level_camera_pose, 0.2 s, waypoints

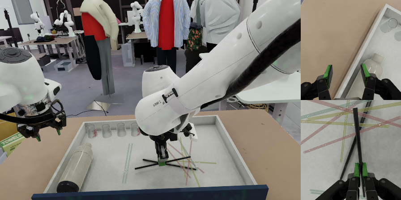R 6 509 530, 0 100 1, 13 1 -99, 4. L -383 398 570, -20 91 37, 88 0 48, 55. Camera 556, -3 45 89, 100 7 0
R501627382500600501513501401004 L404599392480591537588500548055

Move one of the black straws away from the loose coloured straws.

R502622382500600501513501401000
